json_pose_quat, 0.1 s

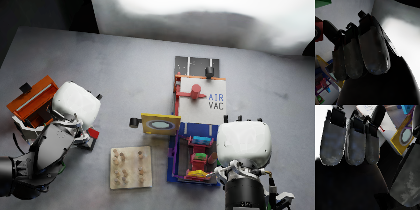R 328 -105 158, 14 38 -91, -99 5 -13, 42, tips 46 105 69, 49 37 75, 28 75 5, 41 72 -10, 52 72 -28. L 337 264 117, -1 -10 -100, 100 -6 -1, 28, tips 36 -97 73, 37 -43 75, 22 -73 10, 36 -72 -4, 50 -71 -18. Camera 163 20 731, 40 9 -91, 21 -98 0
{"right": {"position": [0.328, -0.105, 0.158], "rotation": [0.188, -0.682, 0.701, 0.092], "gripper": 0.042, "thumb": [0.046, 0.105, 0.069], "index": [0.049, 0.037, 0.075], "middle": [0.028, 0.075, 0.005], "ring": [0.041, 0.072, -0.010], "little": [0.052, 0.072, -0.028]}, "left": {"position": [0.337, 0.264, 0.117], "rotation": [0.031, 0.727, 0.685, -0.039], "gripper": 0.028, "thumb": [0.036, -0.097, 0.073], "index": [0.037, -0.043, 0.075], "middle": [0.022, -0.073, 0.010], "ring": [0.036, -0.072, -0.004], "little": [0.050, -0.071, -0.018]}}

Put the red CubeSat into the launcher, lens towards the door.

{"right": {"position": [0.328, -0.076, 0.163], "rotation": [0.206, -0.675, 0.698, 0.115], "gripper": 0.040, "index": [0.049, 0.037, 0.074]}, "left": {"position": [0.337, 0.264, 0.108], "rotation": [0.030, 0.727, 0.685, -0.038], "gripper": 0.000, "thumb": [0.036, -0.098, 0.073]}}
